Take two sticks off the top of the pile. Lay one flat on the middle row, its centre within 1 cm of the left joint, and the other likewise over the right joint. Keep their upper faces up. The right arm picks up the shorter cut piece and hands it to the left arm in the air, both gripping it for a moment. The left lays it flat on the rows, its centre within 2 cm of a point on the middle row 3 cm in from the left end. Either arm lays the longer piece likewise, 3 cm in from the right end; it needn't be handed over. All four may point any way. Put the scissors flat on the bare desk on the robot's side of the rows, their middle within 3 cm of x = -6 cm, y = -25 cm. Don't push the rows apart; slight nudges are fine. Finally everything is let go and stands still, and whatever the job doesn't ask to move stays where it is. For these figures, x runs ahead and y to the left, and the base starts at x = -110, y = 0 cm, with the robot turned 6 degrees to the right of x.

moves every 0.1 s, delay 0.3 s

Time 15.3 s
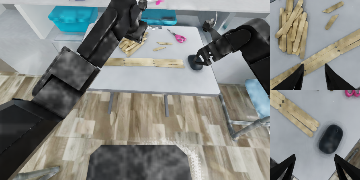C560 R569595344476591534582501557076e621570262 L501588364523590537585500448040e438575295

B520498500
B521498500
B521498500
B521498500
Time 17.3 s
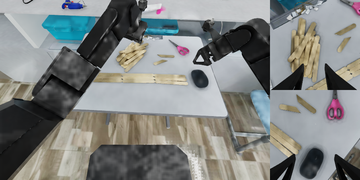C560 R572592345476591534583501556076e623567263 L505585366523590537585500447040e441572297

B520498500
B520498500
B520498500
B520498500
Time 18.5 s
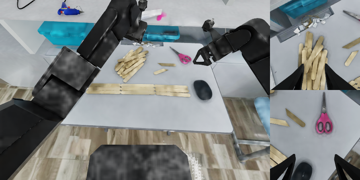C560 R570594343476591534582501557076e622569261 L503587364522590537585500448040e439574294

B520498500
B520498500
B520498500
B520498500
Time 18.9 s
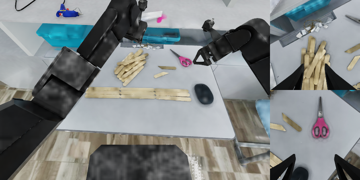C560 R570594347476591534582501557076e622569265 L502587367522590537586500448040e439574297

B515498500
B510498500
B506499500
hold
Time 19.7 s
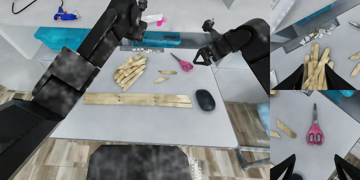C560 R571596342476591534582501557076e624571260 L504589362522590538586500449040e441576292

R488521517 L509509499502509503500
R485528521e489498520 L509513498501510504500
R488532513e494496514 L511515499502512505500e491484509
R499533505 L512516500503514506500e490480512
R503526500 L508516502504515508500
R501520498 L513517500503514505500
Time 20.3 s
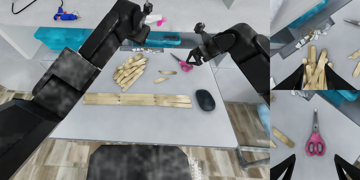C560 R566603348475590535581500558076e621572264 L509592361526589537578503438040e441575292

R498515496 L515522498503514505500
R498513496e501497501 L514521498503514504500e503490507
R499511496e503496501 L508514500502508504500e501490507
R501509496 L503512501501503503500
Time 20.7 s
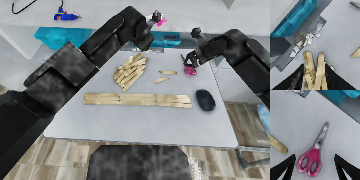C560 R567609350475590536582500557076e621571266 L514598361528589537562513423040e439570295

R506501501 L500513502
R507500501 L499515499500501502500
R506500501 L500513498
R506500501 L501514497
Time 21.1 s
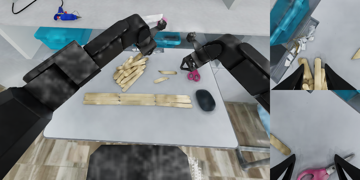C560 R564612348475591534581501559076e620571266 L517603361529588537554517418040e439568297

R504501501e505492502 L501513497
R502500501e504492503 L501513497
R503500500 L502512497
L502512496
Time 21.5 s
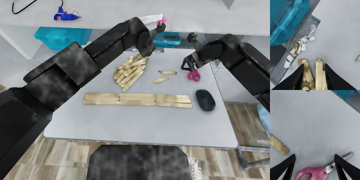C560 R565612348475591534582501558076e621571266 L517606362529588538554518418040e439568297

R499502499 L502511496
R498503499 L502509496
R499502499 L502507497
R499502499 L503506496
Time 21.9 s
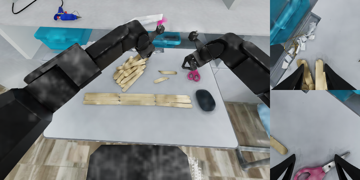C560 R566612349475591534582500558076e622569266 L516608362529588538554518418040e439569297

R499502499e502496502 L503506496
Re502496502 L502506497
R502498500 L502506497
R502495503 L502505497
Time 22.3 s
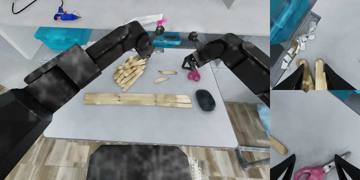C560 R566612348475591534582501558076e622569266 L516609362528588538554518418040e439569296

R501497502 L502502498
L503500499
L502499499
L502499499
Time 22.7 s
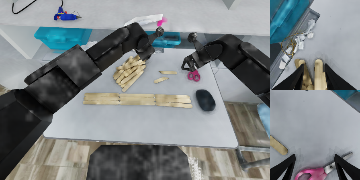C560 R566613348476591534582500558076e622568267 L516610361528589537554518417040e439569296

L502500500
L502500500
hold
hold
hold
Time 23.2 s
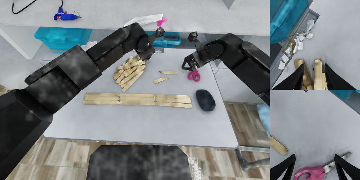C560 R566612348476591534582501558076e622568267 L517610361528589537553518417040e440569296

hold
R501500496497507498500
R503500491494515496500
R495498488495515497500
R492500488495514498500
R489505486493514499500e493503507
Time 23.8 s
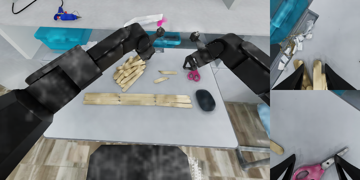C560 R569612348481593532587501549076e622568267 L517610361528589537553518417040e440569296

R491504486493515499500e494498510
R493501487493514498500
R494496492494515499500
R492497493494515500500e494493514
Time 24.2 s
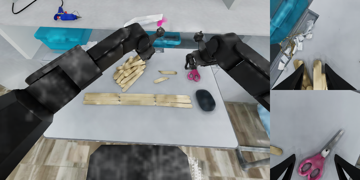C560 R571613343494596526597500524076e620569268 L517610361528589537553518417040e440569296

R490498492494514501500e497485518
R495497491493513500500
R499498491493515500500
R502500490493516500500
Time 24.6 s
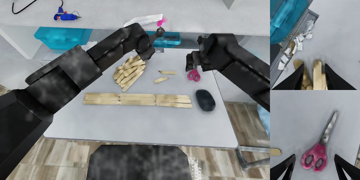C560 R572613339501599517600500500076e619568271 L517610361528589537553518417040e440569296

R503499490494516501500
R502507492495512501500 L500506499500501500500
R501514494495509501500 L501513497
R499516495496506501500e497498504 L500516497
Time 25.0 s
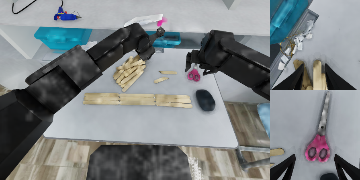C560 R571612335501600505596500472076e618559279 L517610361528589537553518417040e440569296

R498516496e498496504 L500515496
R499508499 L501511497
R499502503 L502507498
R498502502 L503505497
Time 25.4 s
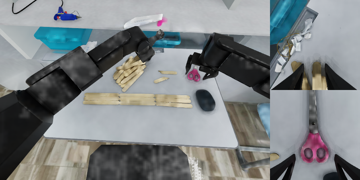C560 R571616332499600499592500461076e618558280 L517614361528588537552518417040e440570296

R498503501e500491505 L503504497
R497503500e500491506 L503503497
R499502499 L503503497
R498503499500499499460 L503504497499501500470
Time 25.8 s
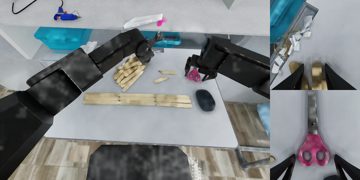C560 R571617332499600499592500461076e618557281 L516615361528588537553518417040e440571296

R498503499500499499460 L503503497499501500470
R498503499501499499460 L502502497500500499483
R498502499500499500460 L501501498500500499495
R498502499500499500460 L501502498500500500495
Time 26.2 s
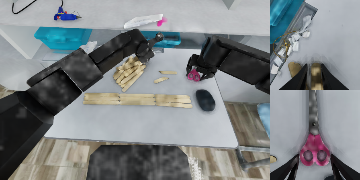C560 R571617333499600499592500461057e618554282 L517616361528589537552518417021e440571296

R499502500500500500460 L500502498499500500495
R500496499 L500496498499500500505
R499491499 L501490499
R499470501 L501477500
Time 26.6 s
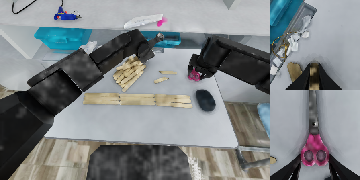C560 R572617333500600500592500461052e618554282 L517616361528588537552518417015e441571295

R499451503e508457511 L501464502
R502458509505499500490e508463509 L501468506503500498500
R504479508504499499490 L499475511504500497500
R501501497 L496486509503499499500
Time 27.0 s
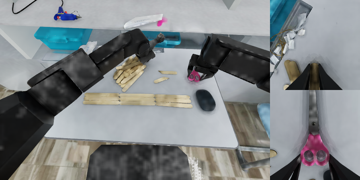C560 R570615330499600495592499461052e618553283 L517616358527590534551517416015e441571295

R501503496 L495490507
R501501498 L495490507
L495491507
L495491508
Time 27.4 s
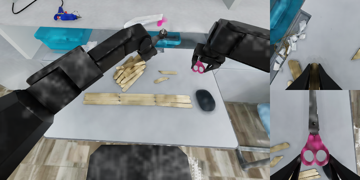C560 R571604333500600500592500461052e620543286 L519610358528590534550517415015e440570296

L496493506
L498497503
hold
hold
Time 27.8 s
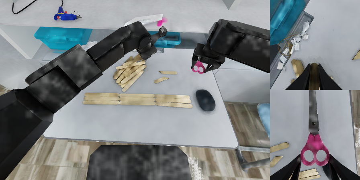C560 R571604333500600500592500461052e620543286 L518608359528589536551518416015e440569296

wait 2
L505500486498503499500
L511500472497505499500
L517499463497507497500
L514503473497506498500
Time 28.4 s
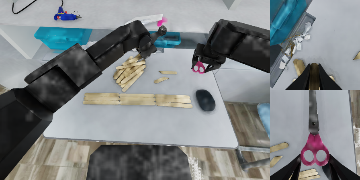C560 R571604333500600500592500461052e620543285 L518607359528589536551518416015e440569296

L512503474498506499500
L513503468497506499500
L518502460496508498500
L513505471497506498500e498501499
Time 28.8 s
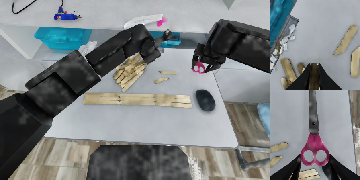C560 R571604333500600500592500461052e620543285 L522606350532589532546515412015e439572294

L513504472497506499500e498497502
L511503468498507502500
L517499463498508499500
L515501472498507499500
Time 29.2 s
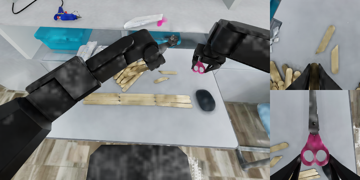C560 R571604333500600500592500461052e620543285 L527606339537589526540510409015e438574292

L515506468496507499500e503499501
L517505463496508499500e504498503
L518502458497510500500
L511500475498506500500
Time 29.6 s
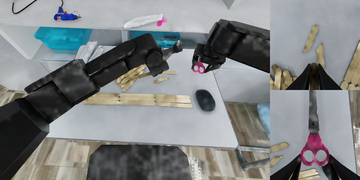C560 R571604333500600500592500461052e620543285 L530605330539589522535508407015e438575292

L514503473498506500500
L515506466496507500500e507498504
L519506461496508499500e509496505
L515504470499508500500
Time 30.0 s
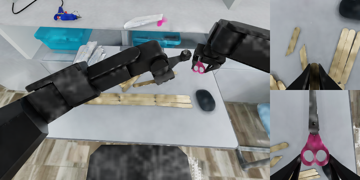C560 R571604333500600500592500461052e620543285 L534605320541590517528505404015e439574292

L511505484500505499500
L509510488499504500500
L507515489499503501500e505496504
L507515490e505495505
